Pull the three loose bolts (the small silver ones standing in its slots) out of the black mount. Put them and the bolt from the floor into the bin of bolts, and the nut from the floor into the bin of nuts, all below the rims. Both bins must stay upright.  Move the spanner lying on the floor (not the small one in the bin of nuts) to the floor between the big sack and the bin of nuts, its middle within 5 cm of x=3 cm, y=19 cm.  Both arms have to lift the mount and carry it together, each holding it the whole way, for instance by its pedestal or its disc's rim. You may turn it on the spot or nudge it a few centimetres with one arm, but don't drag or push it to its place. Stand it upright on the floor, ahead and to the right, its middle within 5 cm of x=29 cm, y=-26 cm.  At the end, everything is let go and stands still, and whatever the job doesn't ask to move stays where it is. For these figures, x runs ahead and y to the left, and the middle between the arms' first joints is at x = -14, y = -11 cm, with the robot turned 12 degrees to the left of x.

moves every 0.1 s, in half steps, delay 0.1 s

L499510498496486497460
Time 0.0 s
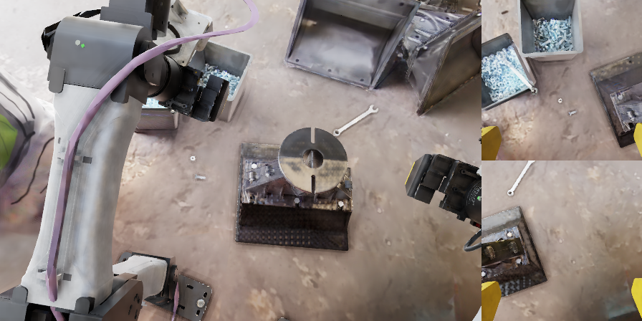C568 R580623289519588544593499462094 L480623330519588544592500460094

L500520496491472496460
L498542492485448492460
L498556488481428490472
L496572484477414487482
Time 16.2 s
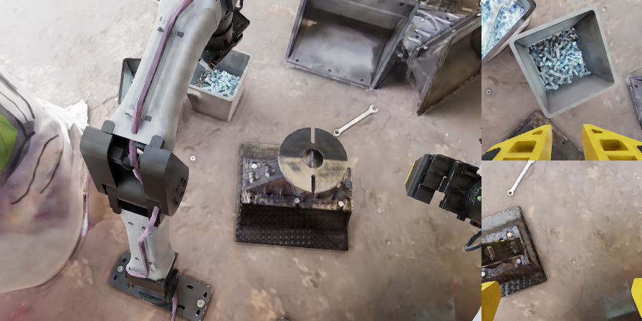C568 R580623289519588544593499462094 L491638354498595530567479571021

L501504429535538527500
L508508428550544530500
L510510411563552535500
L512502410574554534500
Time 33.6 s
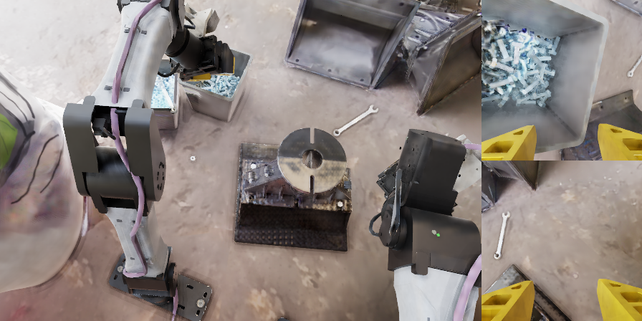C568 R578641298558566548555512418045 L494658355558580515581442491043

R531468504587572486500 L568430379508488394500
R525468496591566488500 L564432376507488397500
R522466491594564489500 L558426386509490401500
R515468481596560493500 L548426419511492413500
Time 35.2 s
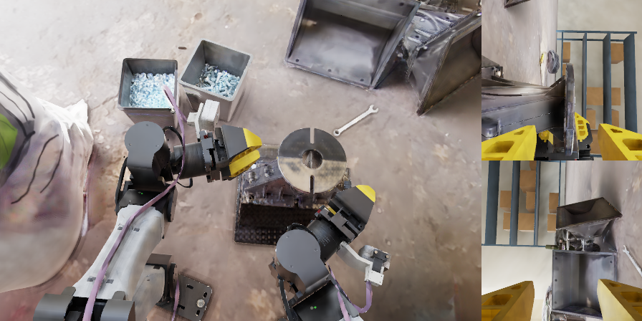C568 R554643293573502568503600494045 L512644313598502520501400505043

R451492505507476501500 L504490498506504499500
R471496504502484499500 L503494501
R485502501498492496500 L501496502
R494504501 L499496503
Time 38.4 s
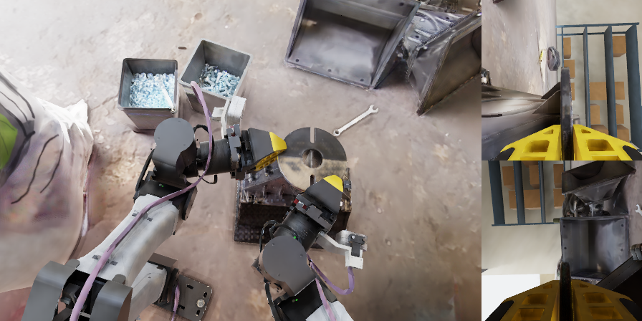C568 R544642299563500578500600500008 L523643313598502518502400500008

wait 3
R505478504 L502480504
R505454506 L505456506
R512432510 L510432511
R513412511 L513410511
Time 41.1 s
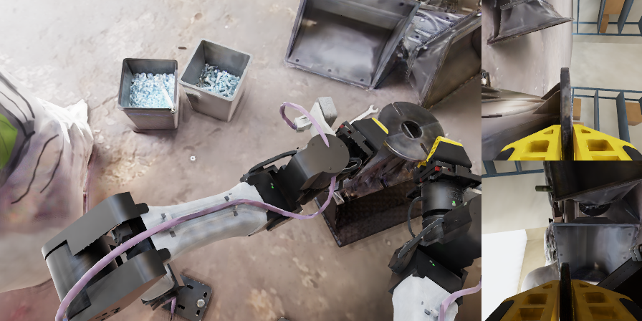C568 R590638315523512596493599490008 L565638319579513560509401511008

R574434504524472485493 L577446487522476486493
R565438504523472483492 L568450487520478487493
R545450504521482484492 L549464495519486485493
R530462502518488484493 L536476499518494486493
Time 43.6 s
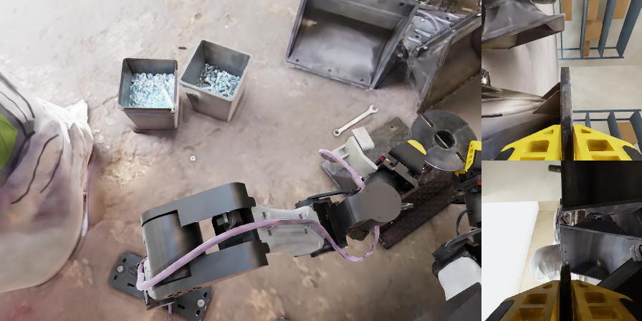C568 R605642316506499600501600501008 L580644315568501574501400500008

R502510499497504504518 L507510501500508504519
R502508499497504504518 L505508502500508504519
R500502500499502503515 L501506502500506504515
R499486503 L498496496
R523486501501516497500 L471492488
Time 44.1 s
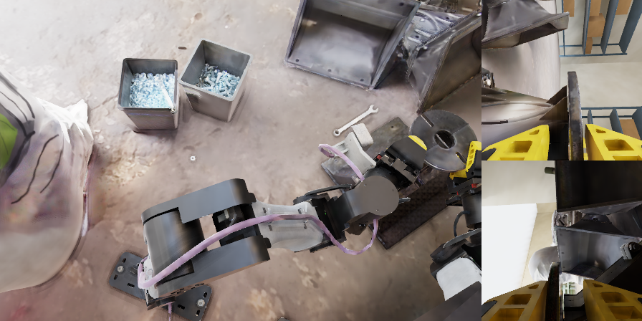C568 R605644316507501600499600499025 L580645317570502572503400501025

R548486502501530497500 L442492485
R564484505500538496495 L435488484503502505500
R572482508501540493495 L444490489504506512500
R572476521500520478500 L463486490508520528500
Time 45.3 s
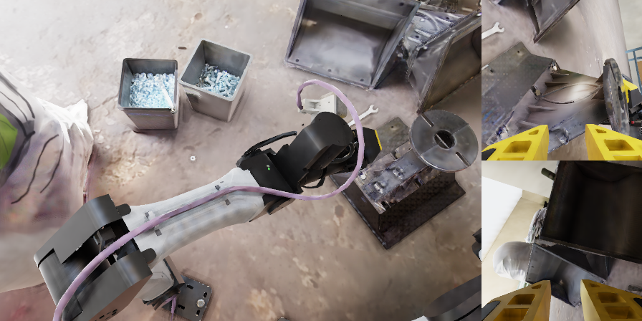C568 R624648322501505600539592495021 L558648319579544542555418482025

R475496500498438406500 L361562471515572580500
R470510498497438409500 L348564469514572574500
R466522495495436412500 L346562468513570568500
R461536491496436414500 L342562470515568562500
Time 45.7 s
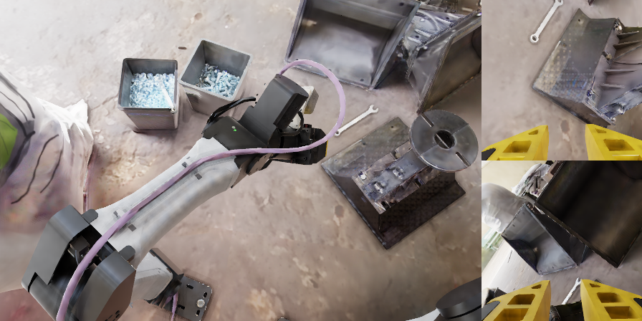C568 R624649323479514597573568506021 L535659321565572524575445463025

R459546486493434413500 L344560473514568558500
R450556481493430409500 L348560482514570558500
R443562478491426405500 L349564488512570562500
R441562479492428407500 L367562495513570563500
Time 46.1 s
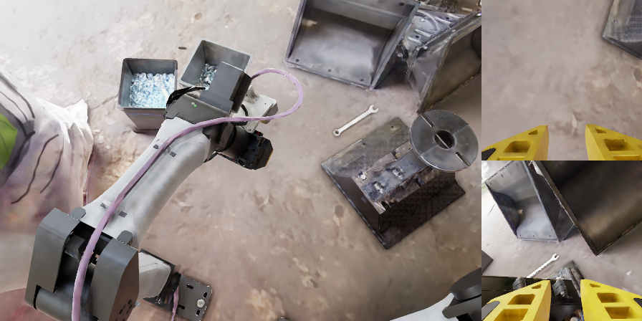C568 R624657323466528590588542520021 L509670321547587512575468443025

R441560479492432412500 L377552501515566562500
R444546484494440429500 L393544511514560556500
R453528488497454447500 L398540517511550551500
R475502495501472468500 L403544526508546550500
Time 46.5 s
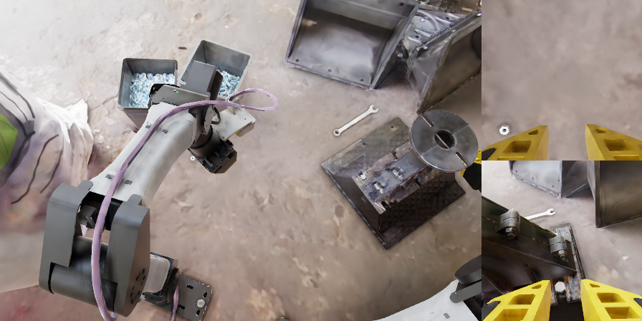C568 R618668321457548576589511544021 L492680323525597507564488424025

R488486499503484480500 L407546533508544550500
R493478504505492488500 L428538535508540545500
R495474507506494495500 L446528535509536543500
R494472510505496497500 L468510526509526529500
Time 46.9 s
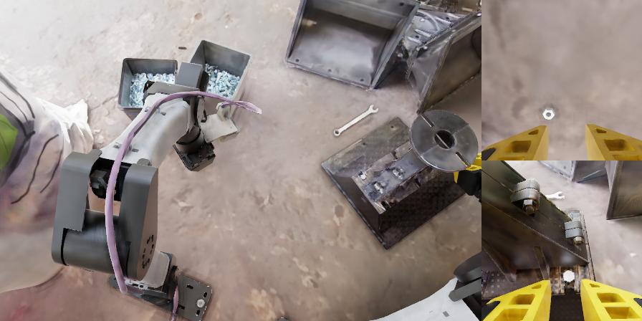C568 R616671319456554572586502551021 L479689328506600505551501414025

R494472510505496497500 L480498517508518520500
R494474510506498499500 L488488511506512512500
R496480509 L494488505506510511500
R498482505 L496488505503508510500
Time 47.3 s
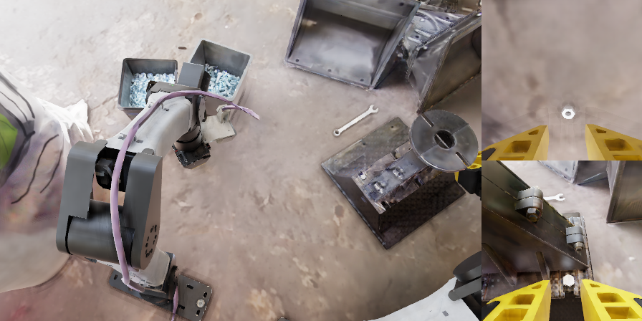C568 R616669320455554572585501552021 L477690330499600506546506411025

R499482503 L497488504502506508500
R499484503 L499488503503506505500
R499488503 L501492497
R499490503 L499494494
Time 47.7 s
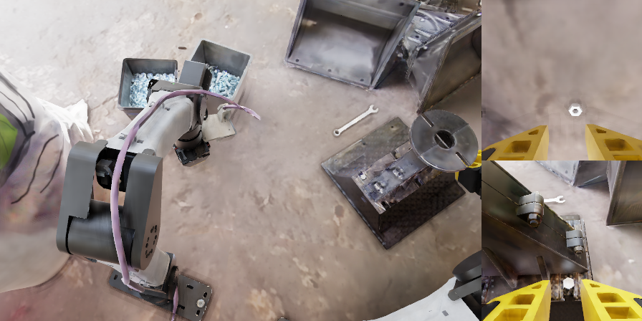C568 R616669320455553572585501552021 L476690331496600508543509410026

R500490500 L500494496
R500492500 L501494497
R500494500 L502496499
R500494500 L503496501
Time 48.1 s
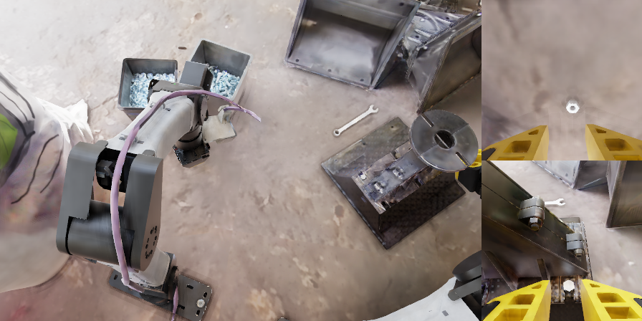C568 R615668320455552572585501552021 L476689330496600507542509410026

R502494499
hold
hold
hold
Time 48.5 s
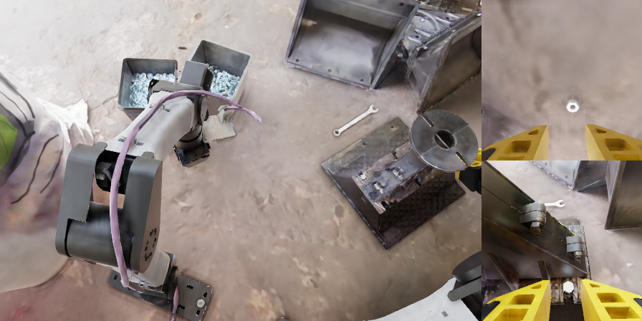C568 R615667320455552573585500552021 L476689330496600508542509410026

hold
R497512504 L502504499500514500500
R497522508 L501508497500530500500
R495532512497500499500 L503516496499554498500
R491540514 L502522495499570498500
R490544516 L503524494498570496500
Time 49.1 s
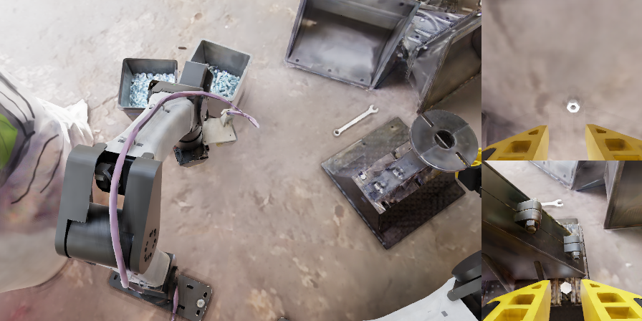C568 R615668321456552573585499552021 L476689330496600509528509404026

R492548515 L504522495498566496500
R495548512 L504526498500546496487
R497548508 L501532497500530496487
R497546504 L498534496498516496493
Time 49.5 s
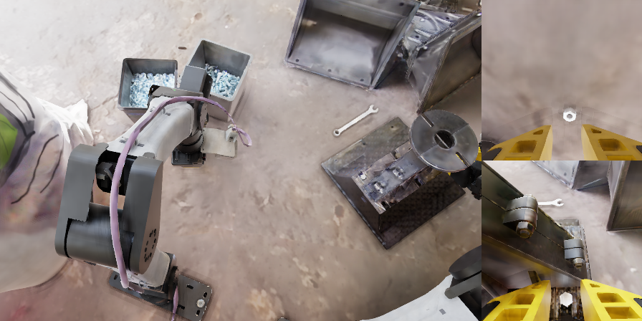C568 R614671324456552573585498552021 L477692330499600509499509400017

R498546501494500501500 L496534497498508496500
R497544499492500502500 L495534498
R497540499492500502500 L493538495
R497540499493500504500 L495532494494500497500
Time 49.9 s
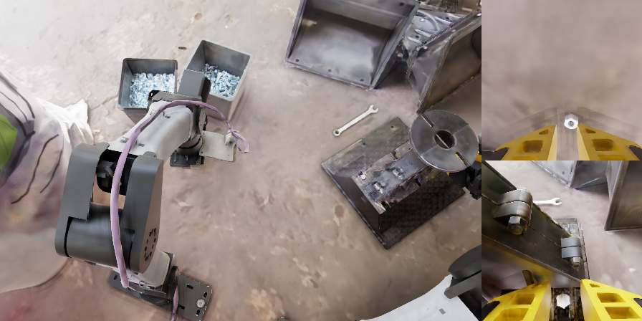C568 R614672324457552574585497552021 L477694330499599511494511401014

R496540497493500504500 L497526495494500497500
R496540497493500504500 L499522494495500496500
R495540496491500505500 L499522494495500496500
R496536497493500504500 L498520492494500497500
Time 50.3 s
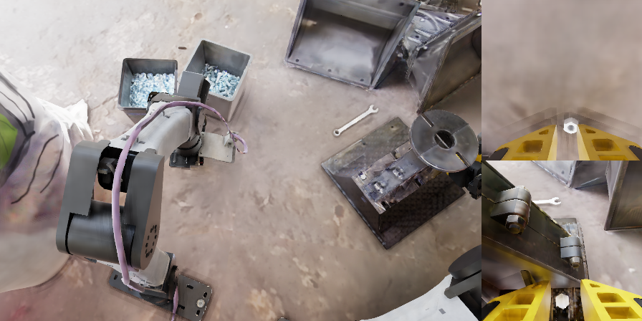C568 R614673324457552574585497552021 L477695331499599511493511401014

R496532497493500504500 L498520492494500497500
R498524496494500501500 L498520492495500498486
R501512497 L498520492495500498486
R502510499 L499518498
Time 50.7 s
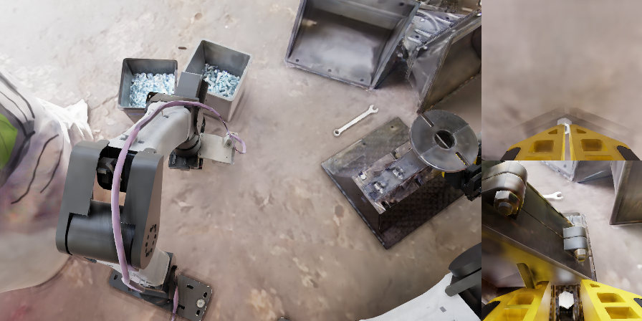C568 R614676324456552573585499552021 L477695329501600509493509401001

R501510497 L499518498
R501510497 L499518498
R501510497 L499518498
R502510499 L499518498
R502510499 L499518498
R502510499 L499518498
R501508497 L499518498
R501508497 L499518498
R502508499 L499518498
R502510499 L499518498
R502508499 L499518498
R502508499 L499518498
R502508499 L499518498
R502508499497500499486 L499518498
R502508499497500499486 L499518498
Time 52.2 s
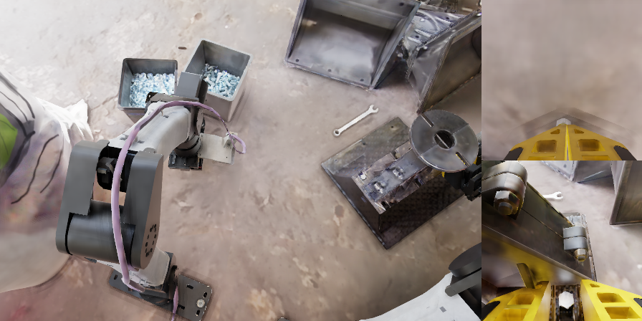C568 R614676324456552573585499552017 L477695329501600509493509401000

R501508497496500500494 L499518498
R501508497 L499518498
R501506497 L499518498
R501508497 L499518498
R501496497 L499518498
R501484497 L499518498
R502472499 L499518498
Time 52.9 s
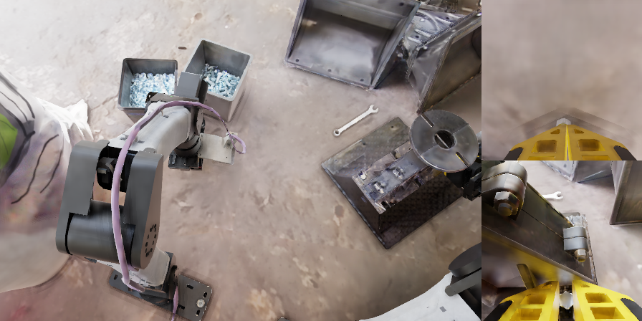C568 R614676324456553572585500552009 L477695329501600509493509401000

R501462497 L499518498
R501450497 L499518498
R502440499505500502500 L499518498
R502442499508500503500 L499518498
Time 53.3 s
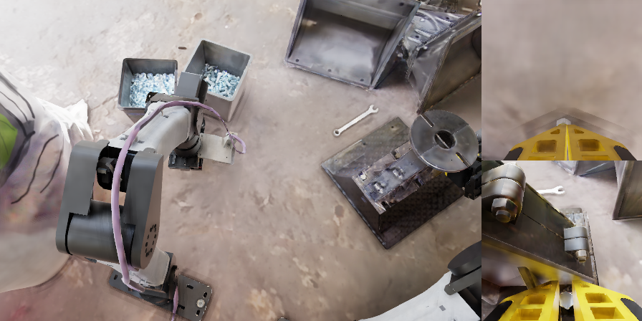C568 R614675324456557570585502553009 L477695329501600509493509401000

R503448501510500502500 L499518498
R500456500512500501500 L499518498
R499458503512500501500 L499518498
R501458502512500501500 L499518498
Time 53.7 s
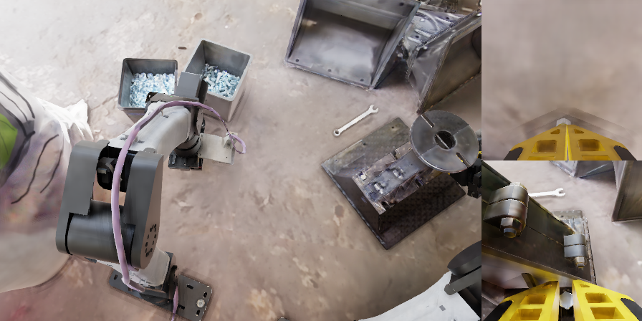C568 R614674324456557569585503553009 L477695329501600509493509401000

R501458502512500501500 L499518498
R499458503512500501500 L499518498
R497462504512500501500 L499518498
R497464504512500501500 L499518498
R497466504509500500500 L499518498
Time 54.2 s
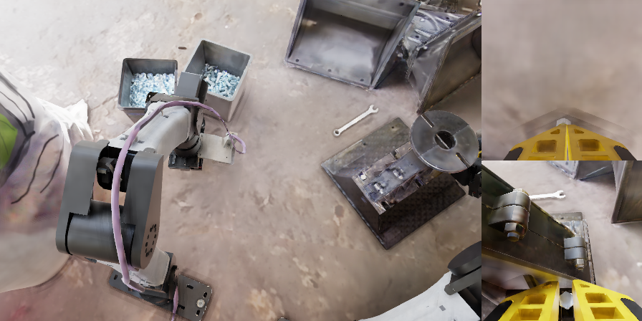C568 R614673324455556569585503553009 L477695329501600509493509401000

R497472504508500498500 L499518498
R497480504 L499518498
R500492504 L499518498
L499518498
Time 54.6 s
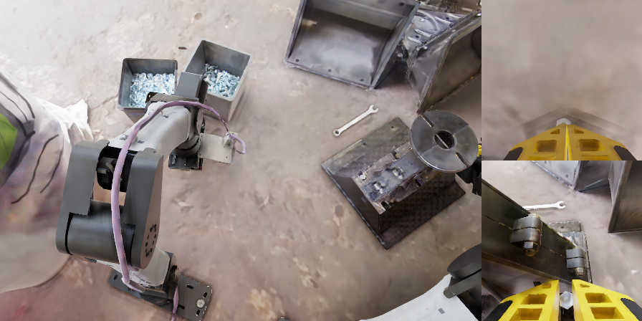C568 R613668324455554572585501553009 L477695329501600509493509401000

R503508501 L499518498
R503508501 L499518498
R503508501 L499518498
R501508502 L499518498
R502508499 L499518498
R502508499 L499518498
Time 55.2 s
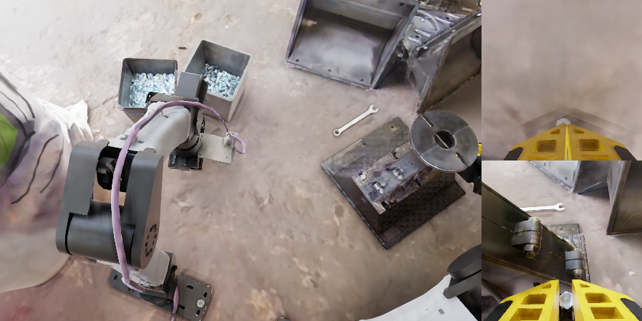C568 R614668324456553572585499553009 L477695329501600509493509401000

R499508498 L499518498
R498508496 L499518498
R498508496 L499518498
R499506498 L499518498
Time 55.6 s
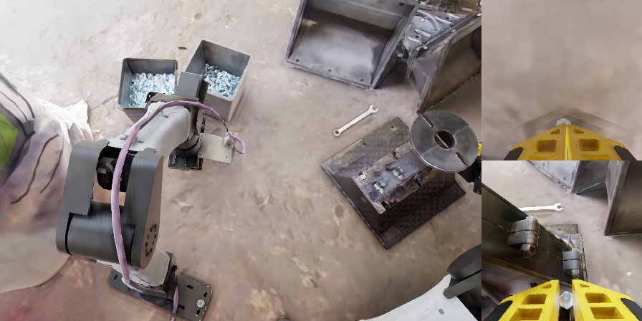C568 R614668324456553573585498553009 L477695329501600509493509401000

R499506498 L499518498
R499506498 L499508498498490496500
R499506498 L499498498499480494500
R499506498 L502490499500472491524
R499506498 L503482501502468490524
R499506498 L504478500502466490516
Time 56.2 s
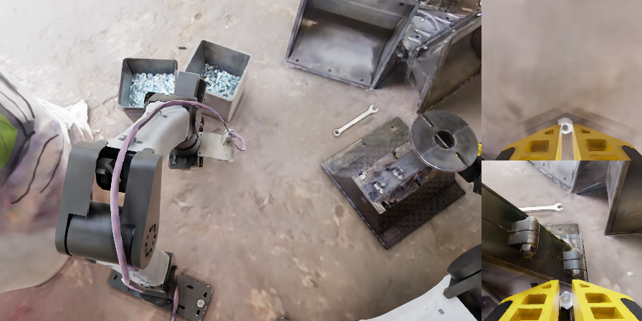C568 R614668324456553572585499553009 L476695330502600509500509400015

R499506498 L507472501502468490500
R499504498 L507474501503476492500
R501504497 L505478502502484495500
R499504498 L502482504503490496500
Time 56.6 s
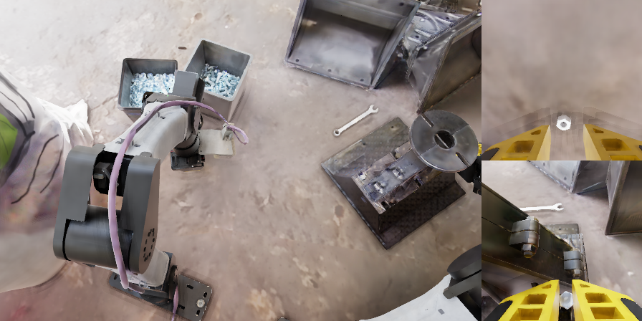C568 R614668324456553572585499552009 L477694329504599509512509401023

R499504498 L502484504503492496500
R500504500 L503484505503494496500
R499504498 L503484505503494496500
R499504498 L501486506
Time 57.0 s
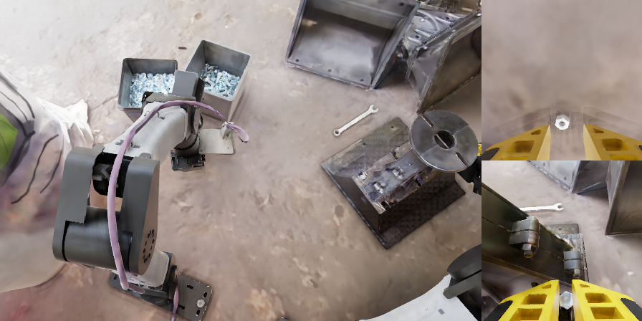C568 R614668324456553572585499552009 L477693329505599509514509401023

R500504500 L499490503
hold
hold
R503500501
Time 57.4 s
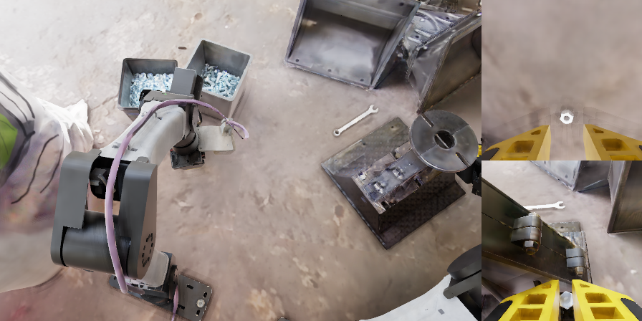C568 R613668324456554572585500552009 L477692330506599511516510402023

R504498503
hold
hold
hold
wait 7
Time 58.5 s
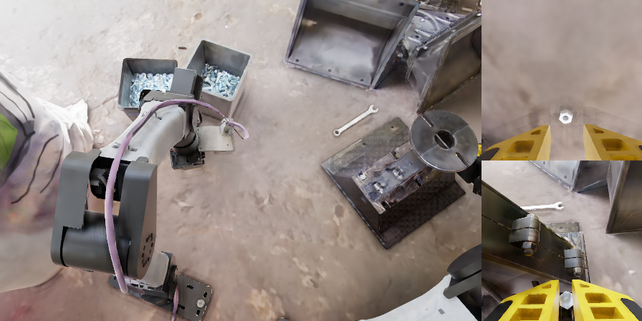C568 R614668324456554572585500552009 L477692330506599511517509402023

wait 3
L499514503501504502500
L497526504501506502500
L496532502499506503500
L494538497497504504500
L492538493495504503500
L492536493
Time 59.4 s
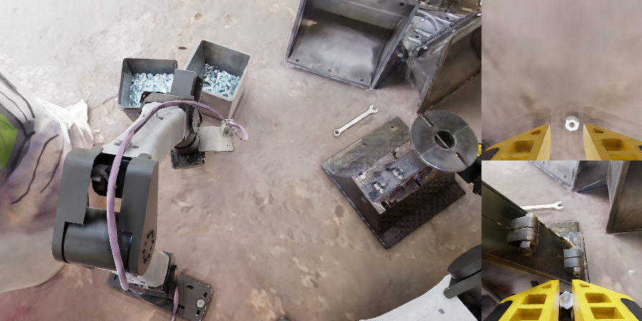C568 R614668324456554572585500552009 L477694331506599512515511402023

L493528495
L496524493
L497520490
L497520490
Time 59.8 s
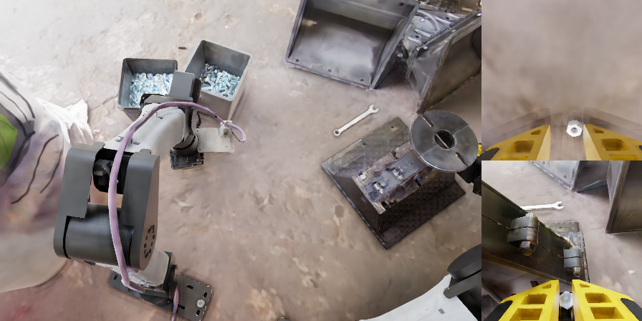C568 R614668324456554572585500552009 L477695331506599513515512402023

L496518488
L496518488
L496516488496502502477
L497512490496500502477
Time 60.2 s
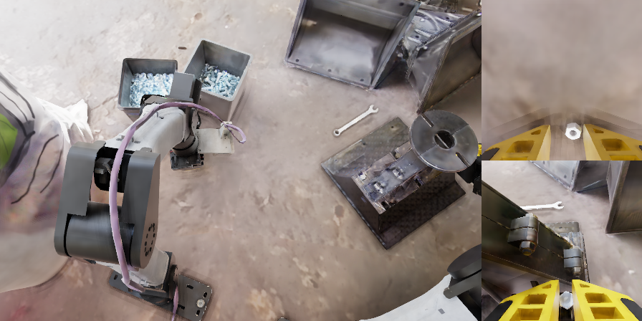C568 R614668324456554572585500552009 L477696331506599512514511402016

L496512493496500502491
L496512493496500502491
L496512493496500502491
L496512493
L496512493
L496512493
L497512495
L496512493
L496512493
L496512493
L496512493
R510492481500500500491 L497484490
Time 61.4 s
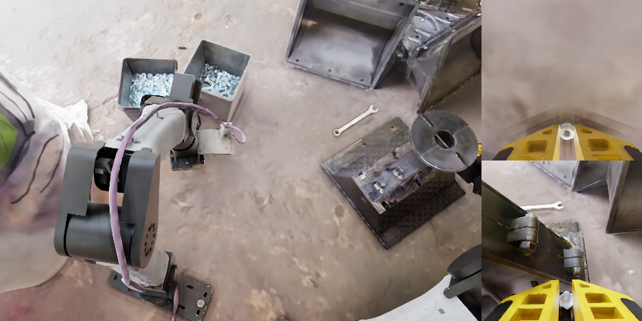C568 R614668324456554572585500552009 L477696331506599512514511402009

R519482463498502501491 L496456488
R515448460495508503492 L495426464499482498491
R509420461492514502492 L492402446505464493491
R495376469488520502492 L489392436506450490491
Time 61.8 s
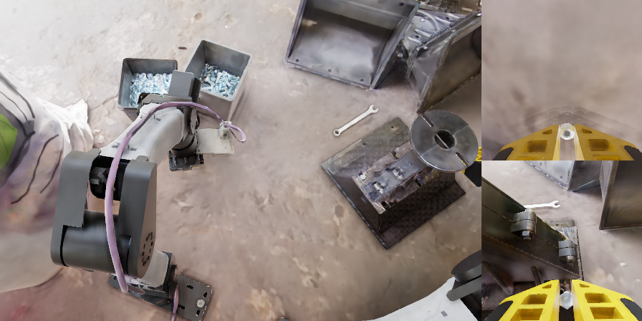C568 R617665321458554573587500550009 L476691328506599512517511402009

R486332473485526501492 L484402431502442487491
R471304479486530498492 L472410463495436487491
R453306479484532499492 L462402502495430487491
R409344491479532507492 L452392559500430487491
